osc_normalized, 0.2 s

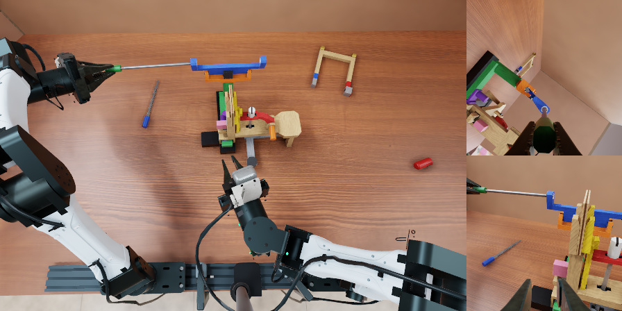R 237 36 200, 93 36 -7, 36 -93 1, 20. L 470 321 203, 50 -80 -33, 59 4 81, 14. Camera 62 30 787, 31 0 -95, -1 -100 0

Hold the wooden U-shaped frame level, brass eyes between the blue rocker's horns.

[0.054, -0.028, -0.003, -0.009, 0.023, -0.011, 0.18, 0.000, -0.013, 0.006, 0.000, 0.000, 0.000, 1.00]
